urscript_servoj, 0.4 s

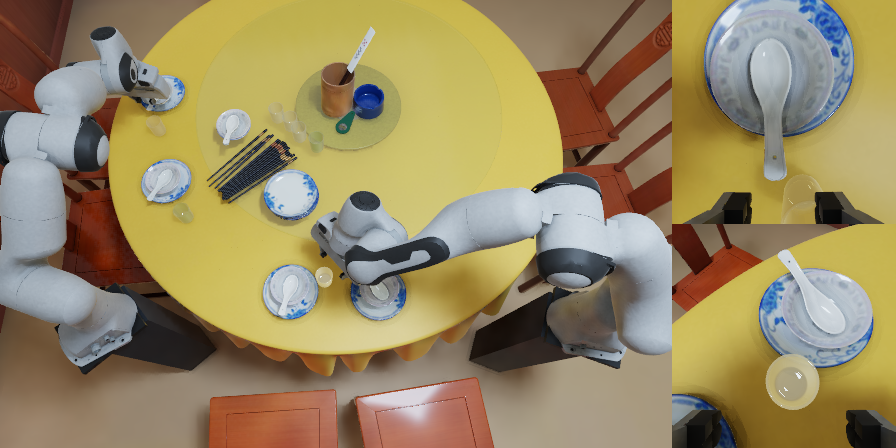R joints 2 39 6 -100 28 148 -33, 134 19 118, -25 27 -93, 75 66 -1, 71. L joints 30 46 21 -88 -19 130 60, 705 660 109, -1 1 -100, -10 -99 -1, 35. Camera -225 -5 1264, 39 2 -92, 1 -100 -1
servoj([0.0374, 0.6726, 0.1015, -1.7489, 0.4900, 2.5758, -0.5682]) # right
rq_move(22) # right
servoj([0.5231, 0.8043, 0.3678, -1.5351, -0.3266, 2.2694, 1.0526]) # left
rq_move(140) # left

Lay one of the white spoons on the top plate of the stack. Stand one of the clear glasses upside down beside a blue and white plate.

servoj([0.0082, 0.7377, 0.1382, -1.6999, 0.5120, 2.6045, -0.6394]) # right
rq_move(15) # right
servoj([0.5438, 0.8609, 0.3542, -1.4842, -0.3501, 2.2797, 1.0312]) # left
rq_move(136) # left
